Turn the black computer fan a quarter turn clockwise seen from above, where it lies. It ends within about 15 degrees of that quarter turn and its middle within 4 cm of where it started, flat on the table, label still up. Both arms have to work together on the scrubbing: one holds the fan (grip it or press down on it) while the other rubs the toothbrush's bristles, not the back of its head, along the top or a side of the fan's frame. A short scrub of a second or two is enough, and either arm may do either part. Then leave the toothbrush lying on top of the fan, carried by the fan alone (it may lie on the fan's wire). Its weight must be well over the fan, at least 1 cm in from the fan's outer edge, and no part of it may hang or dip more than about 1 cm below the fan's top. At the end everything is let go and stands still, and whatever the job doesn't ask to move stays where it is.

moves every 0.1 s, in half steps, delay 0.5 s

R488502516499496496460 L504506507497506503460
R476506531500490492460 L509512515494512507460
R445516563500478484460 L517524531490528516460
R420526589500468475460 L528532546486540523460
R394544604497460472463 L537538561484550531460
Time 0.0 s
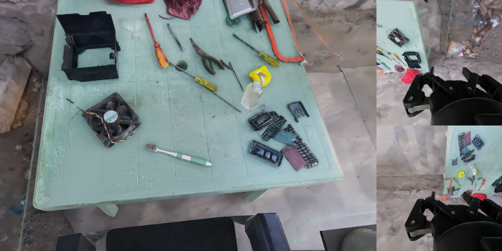C565 R625579335495587549400500491088e626537184 L361580306495588547401501488089e393536159

R380556609495456472473 L540540570482554533462
R372568602494454474483 L545542575481558534471
R368576593495452478494 L547542576481560534480
R365584578496452483500 L552544575481560534489
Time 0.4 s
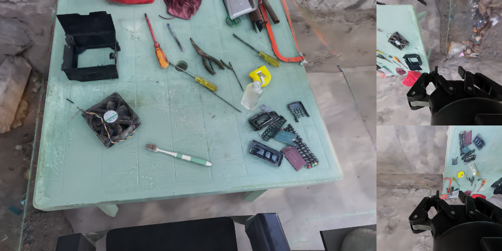C565 R621580338496587550401503486060e627534187 L362583307495589545400498494064e391534161

R363590563496452484500 L554546573482560533500
R363594546497454489500 L557546570484562533500
R362596534496454491500 L561548569484562533500
R361598519497456495500 L564550565486562534500
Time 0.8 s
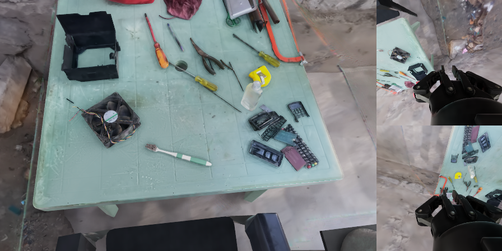C565 R604589349497587548407515466027e628522202 L369590314493592539403484521027e386526170

R362600509497456497500 L569552562486562532500
R363600495498458500500 L574554558486564532500
R363602487497460503500 L575556554485564529500
R364600475497462505500 L578558550487564530500
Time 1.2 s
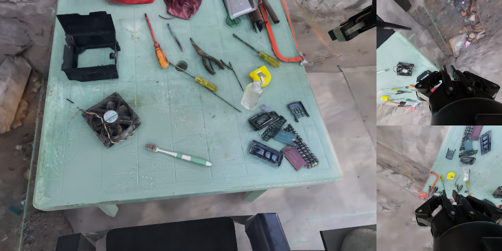C565 R584603355492589545418520446028e627513221 L377598322489594533417473549020e382518183

R365600464496464509500 L581560549487564530500
R367598455495464511500 L584562543487564530500
R371596447497466512500 L587564540487564528500
R375594440497468512500 L590566537487566528500
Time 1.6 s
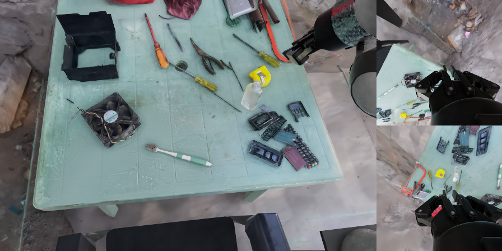C565 R567616354486590542430521431028e623509235 L386606328485594530437467571020e382513194

R398574456500474510500 L589568532487566528500
R414560464500478508500e413524551 L564548526491548520500
R435542478502484507500e433520539 L540526522495530511500
R434540475502484507500e437522540 L544528521495534513500
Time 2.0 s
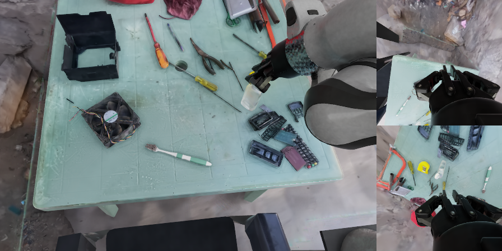C565 R548631347475590536443516419028e617509249 L398615332480594528466467588020e384510207

R433540469502484509500 L533516518498528510500
R432542469502484509500 L554534513494540515500
R436540474502486509500 L544526513495532511500
R428542466500486510500 L559540511494540515500
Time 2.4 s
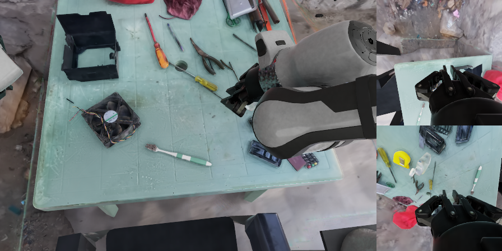C565 R533643337465589529454510412028e606511258 L411627335476593528499471596020e388509220

R440534477501488506500 L545530511495532511500
R429538462500486510500 L560542509494542515500
R423536452499486512500 L571554505491550518500
R419534443499486514500 L584568500488560522500
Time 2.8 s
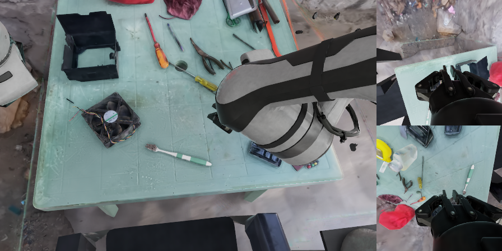C565 R525648329459588525460507409028e599514261 L416631335475593528514475596020e390509225

R430528452499488512500 L590574495488560522500
R438522460500490510500 L586576492488558522500
R455516474502492509500 L576568494489552518500
R464510487502494507500 L567560496490548516500
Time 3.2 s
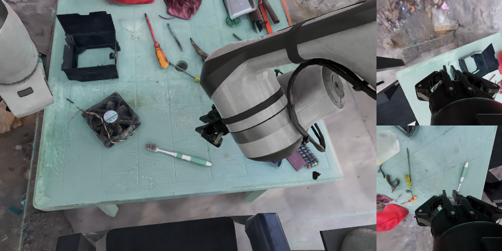C565 R517654322453586521465504406028e593516265 L423637334473592529531480593020e392510232

R478504499503496505500 L554546499493540513500
R484502506 L545536501493536511500
R488500507 L536524503496528509500
R488500507 L530516505499522506500
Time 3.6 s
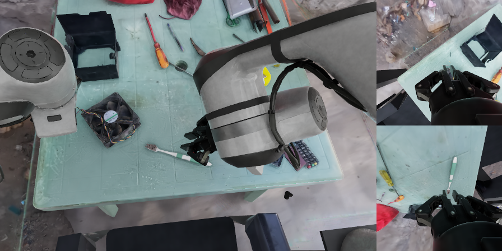C565 R509658313448584516470500405028e589518266 L433646331472591531554488583020e396512239

R488500507 L520506509499514504500
R488500505 L514500510501510502500
R490500506 L512496511501508502500
R493500502 L510494511501508502500
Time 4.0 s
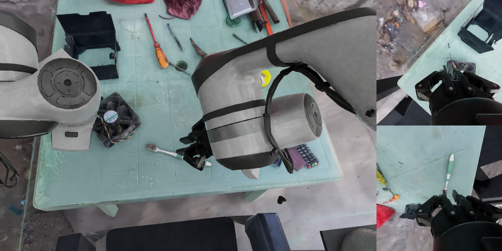C565 R506659310446583515473500404028e587519266 L441656328471590532571498571020e401515247

R498500501 L510494511501508502500
L510494509501508502500
L508496508
L505498503
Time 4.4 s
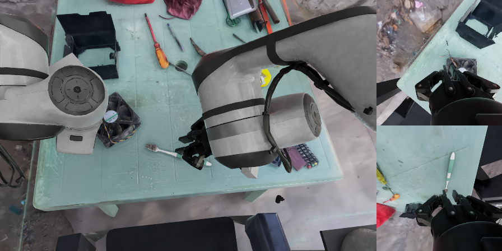C565 R505659311445582516473500404028e587519266 L443658328471590532574500568020e402516249

hold
hold
hold
hold
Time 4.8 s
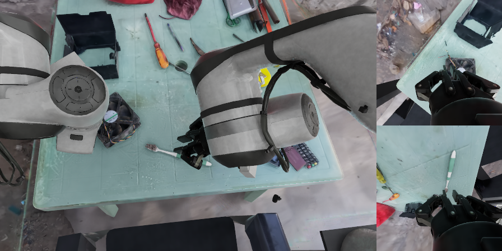C565 R504659311445582516473500404028e586520266 L443657329472590533575500566020e402516249

hold
R497524497 L502518499
R493544494 L507534496
R491558494 L510542494500500500500
R490562498 L511544497
R489558503e449530498 L509538498
R488548505e453526490 L508532502501496494500
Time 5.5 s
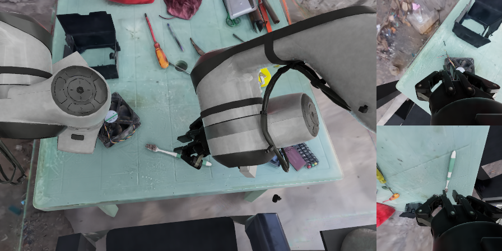C565 R504659311445582516473500404028e586520266 L444657329472590534576500564020e403516250

R489538503 L505524503501496494500
R490530500 L505520503501496494500
R492522500 L505514503503494495500
R495520503 L506514501503494495500
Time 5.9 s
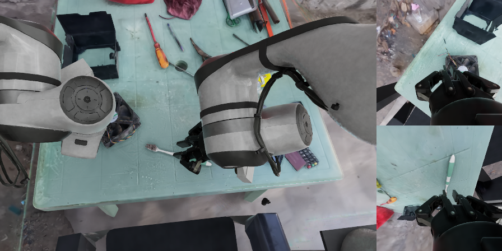C565 R504665310444581516473500404028e582522267 L445662328471590534578502563020e404518253

R497520503e477512484 L506516501503496495500
R498522501e474514479 L504518501501496494500
R497520497 L504516501501496494500
R498516491 L504512501502494492500
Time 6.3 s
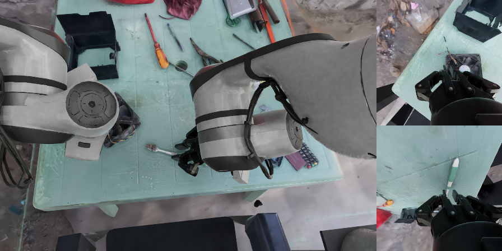C565 R503670310445582516474501403028e577525266 L445665328470590533578503562020e405519256

R499512494 L504508501502494492500
R500508498 L504506501503494495500
R500506500 L504504499503496495500
R500504500 L504504499503496495500
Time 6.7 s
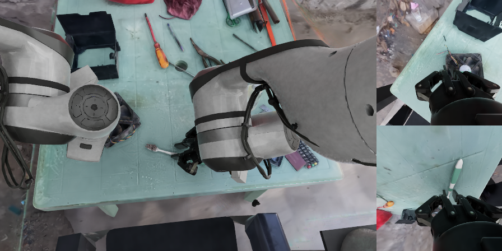C565 R502673312444581517473502404028e574527265 L445667328470589534578503562020e406520257

R499504498 L504504499501496494500
R499504498
hold
hold
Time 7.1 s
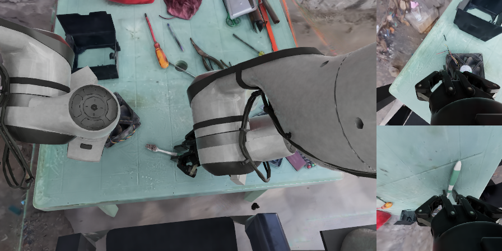C565 R502674311445582517474502404028e573528263 L445668329471590533578502563020e406521258

hold
L499498496
L499498496
L499498498
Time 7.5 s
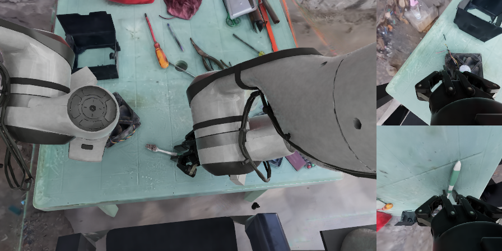C565 R502674311445582516473500404028e572528263 L446668329472590534577500564020e406521258

L497498497
hold
hold
hold
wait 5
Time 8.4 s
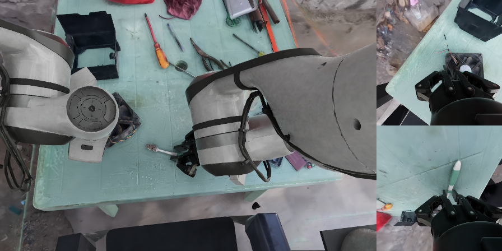C565 R502674311445582516473500404028e572528263 L445668329472590534577500564020e406521258

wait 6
R502502499500500500471 L500502500500500500480
R500502498500500500471 L500502500500500500480
R500502498500500500474 L500502500500500500482
R501504494500498500484 L502502500500500500492
R499504494500498500488 L500502500500500500493
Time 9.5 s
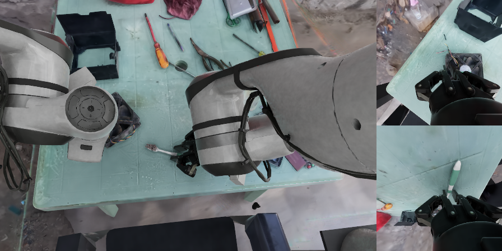C565 R502674311445582516473500404028e572528263 L445668329472590534577499564020e406521257

R499504494500498500488 L500502500500500500493
R499504494500498500488 L500502500500500500493
R499504494
R499504494
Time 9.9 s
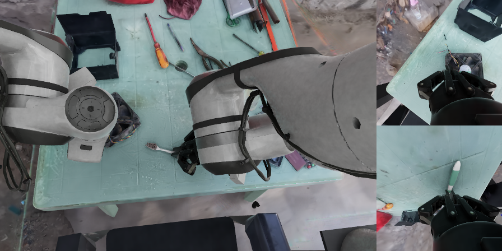C565 R502674312445582516472501404012e572528263 L445668328472590534577499564007e406521257

R499504494
R499504494
R499472494 L500496502500506500493
R499440494 L499490506500510500493
R501426494493500496490 L495490511500524500493
R505414497485502492490 L492490517500538502493
R507412504482504491490 L488490524500552502493
R508412508478506490490 L487490519500540502493
R511418513479508493490 L486492523500546502493
R517420506476508488490 L491492518500534502493
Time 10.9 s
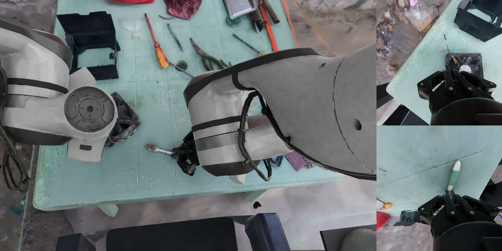C565 R502674310445582515474500403012e573527264 L445668329473590534578499563007e406521257

R510418500470508487490 L492492523501544502493
R514426493470508487490 L496492517501534502493
R512418493461508482490 L496492524501544502493
R507416498454510478490 L497492530501554502493
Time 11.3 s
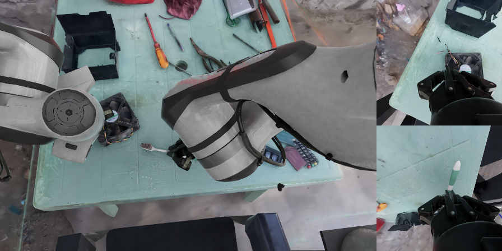C565 R499667310449586506475492403012e578524265 L445668331480590538587499549007e404520257

R495414503447510474490 L499492537501564502493
R477420511445510472490 L500494541501568502493
R465432516443510472490 L505494548501570502493
R456452526443508472490 L514498553501570502494
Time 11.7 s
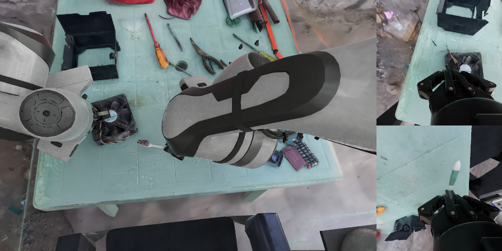C565 R498659310458590493472479406012e584520266 L443668333488590542595498531007e402520258

R452472536441508471490 L519502556501570502494
R450488543445506472490 L523504555503572503494
R451496550447506473490 L525506556503572503494
R453500550454504476490 L530506555504572501494
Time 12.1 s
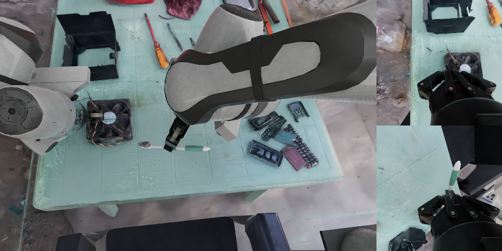C565 R498651308469591471466461415012e588519266 L442667335499590543600498506007e399520259

R455498549460504480490 L532508555504572501494
R460494546466502486490 L533508551504570501494
R463486542472502489490 L531508549504566501494e534554556
R466478537479502495490 L532508545504556501494
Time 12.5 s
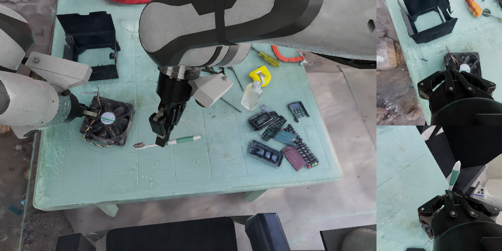C565 R494646308481582446455444431012e580527275 L443666339513590541596499473007e397522264

R471472534484504500490 L533508541503550503494
R475468527489504503490 L533512535505538503495
R478464521492504506490 L529516532505530503495e512536534
R479462518494504507490 L522518526506520501495e501530529
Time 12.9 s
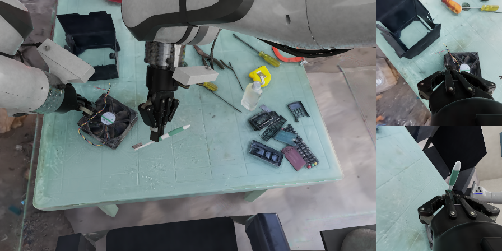C565 R490650312492569428444437446012e570543288 L445666343528590533580498440006e396527271

R482460514496504507490 L517518523504512501495
R484460515496504507490 L511516521504508501495
R486460513496504507490 L512512519504508501495
R489464512496504507490 L512508519504508501495
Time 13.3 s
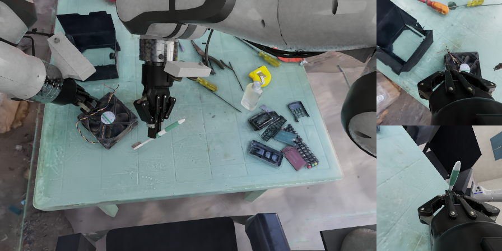C565 R488652315495564424442436450012e567552293 L447666345534590526566497425006e400532275

R494476509497504505490 L512508519504506501495
R498486501 L512508519504506501495
R501494496 L512508519504506501495
R501498494 L510508517504506501495
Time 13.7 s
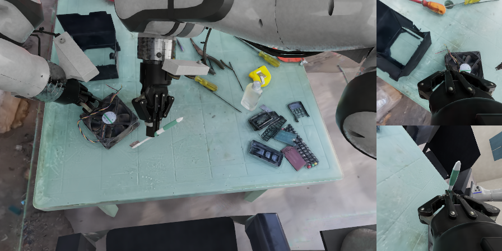C565 R487651316495564423442435450012e567554293 L448668346534590525562498422006e400534277

R501498494 L509508513
R501498496 L506508508
R503500497 L503508503
R503500497 L501508502
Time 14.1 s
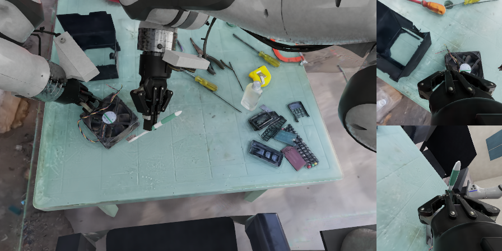C565 R486647318491562422443433453012e568554295 L449668346535590525562498421006e400534278

R503500497 L500508500
R503500497 L500508500
R503502497 L498508500
L498508500
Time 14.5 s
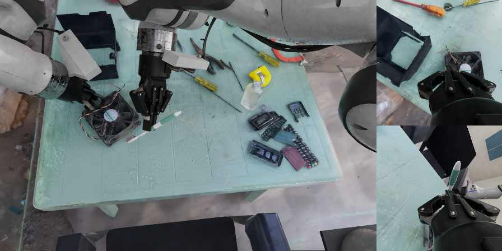C565 R486647317491562422443433453012e568554295 L450668348535590526560500420006e400535278

L498508500
R501502502 L498508500
R501502504 L498508500
R499502504 L498508500
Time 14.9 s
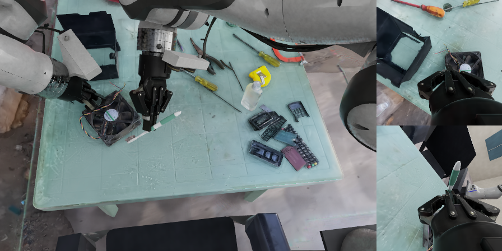C565 R486647317491562422443433453012e568553294 L450668348535590526560500420006e400535278

R499502504 L498508500
R498502501 L498508500
R498502501 L498508500
R498502501 L498508500
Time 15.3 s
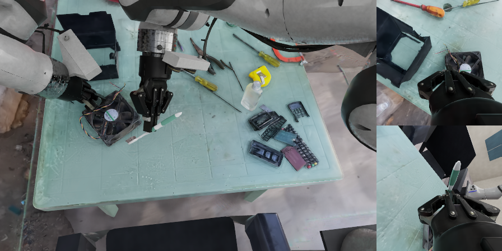C565 R486647317492562422443433453012e568553294 L450668348535590526560500420006e400535279

R498502501 L498508500
L498508500
R495526511 L498508500
R493552521503500503490 L498508500
R485566529 L498508500
R477576534 L498508500
R468562537 L498508500
R461546542 L498508500
R463528540497502495490 L498508500
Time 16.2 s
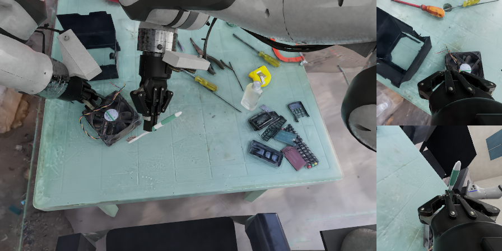C565 R486647317491563423443433452012e568553294 L450668348535590526560500420006e400535279

R468514537495508488490 L498508500
R478506532492518475490 L498508500
R485504527492526467490 L498508500
R492504525493510486490 L498508500
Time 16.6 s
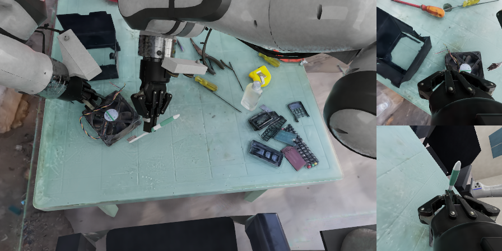C565 R485655321491564424442434452012e566559296 L450668348535590526560500420006e400535279

R494506523498490510490 L498508500
R495506519500476527490 L499508498
R497506520501468537490 L499508498
R500504518502464542490 L499508498
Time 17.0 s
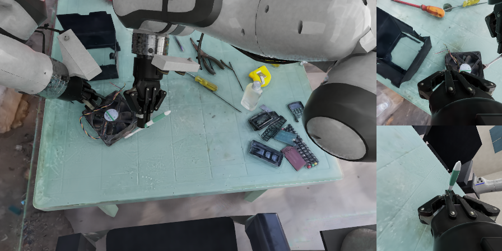C565 R480658324490565424435438455012e564566298 L450668348535590526560500420006e400535279

R500504516502462544490 L499508498
R502502515499482520490e513536524 L499508498
R504502516495502495490e511536523 L499508498
R506504516494518476490 L499508498
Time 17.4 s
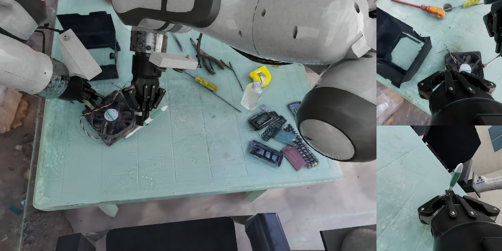C565 R480658326491565424438437454011e564569299 L450668349536590526560500420006e400535279

R506506518493528463490 L499508498
R506508516492530459490 L499508498
R504506516492532457490 L499508498
R506506516497512481490 L499508498
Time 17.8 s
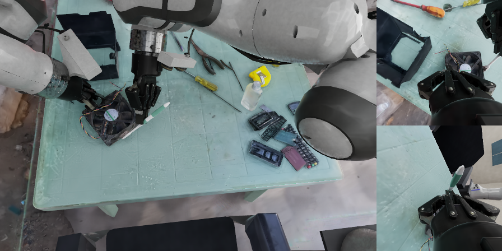C565 R479657327490564424454429446011e564570300 L450668349536590526560500420006e400535279

R506506516499492506490 L499508498
R509504515500476525490 L499508498
R508504516502466535490 L499508498
R508504516503462540490 L499508498
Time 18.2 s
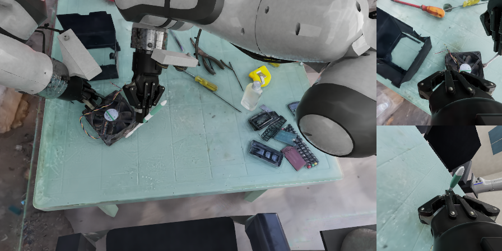C565 R479657328490564424437437455011e565571301 L450668349536590526560500420006e400535279

R508504516502460544490 L499508498
R508504516500482518490 L499508498
R508504516496502493490 L499508498
R508504516494518474490 L499508498
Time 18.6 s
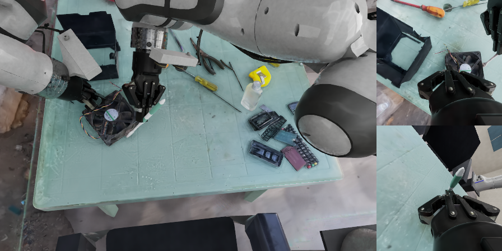C565 R479657328490564424436437456011e565572301 L450668349536590526560500420006e400535279

R508504516493526463490 L499508498
R508506516494532459490 L499508498
R508506516492534457490 L499508498
R509504515494512482490 L499508498
